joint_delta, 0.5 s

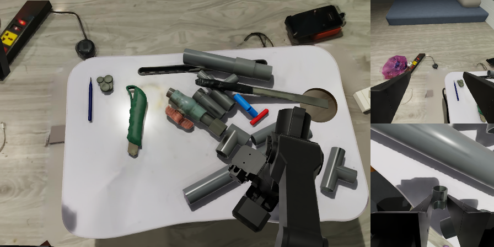R joints -15 79 38 -50 0 -69, 181 -280 21, -2 0 -100, 81 -59 -2, 19. L joints 1 70 75 -43 0 -1, 357 235 301, 79 1 -61, 2 -100 1, 86. Camera 28 -117 840, 34 0 -94, 1 -100 0

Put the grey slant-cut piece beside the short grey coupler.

R500495505489500501520
